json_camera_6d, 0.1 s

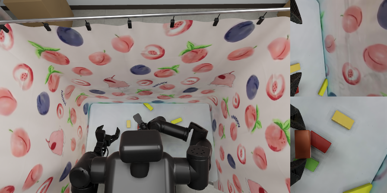R -24 256 1387, -13 14 98, 85 -50 18, 60. L -237 198 1236, 13 -56 82, 99 13 -7, 95. Camera 1448, -2 -34 -94
{"right": {"position": [-0.024, 0.256, 1.387], "rotation": [-0.515, -0.856, 0.052, 0.848, -0.500, 0.177], "gripper": 0.060}, "left": {"position": [-0.237, 0.198, 1.236], "rotation": [0.064, -0.822, -0.566, 0.989, 0.128, -0.074], "gripper": 0.095}}

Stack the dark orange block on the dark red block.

{"right": {"position": [-0.035, 0.242, 1.390], "rotation": [-0.643, -0.766, 0.008, 0.749, -0.627, 0.213], "gripper": 0.019}, "left": {"position": [-0.237, 0.198, 1.236], "rotation": [0.064, -0.822, -0.566, 0.989, 0.128, -0.074], "gripper": 0.095}}
